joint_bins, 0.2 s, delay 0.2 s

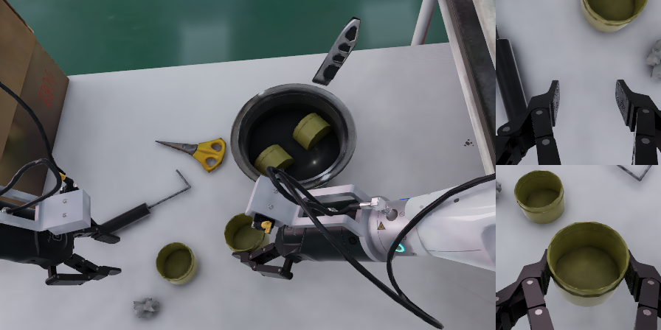R joints 89 -64 -119 78 -5 -5 -26, 341 114 78, 15 74 -65, 97 -23 -4, 61. L joints -68 28 58 -52 76 68 5, 307 336 57, 8 -40 -91, -96 -29 5, 50. Camera 149 -2 701, 44 17 -88, 8 -99 -15

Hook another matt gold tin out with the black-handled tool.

90 107 173 117 98 142 121 130 122 135 133 129 140 124 108 129
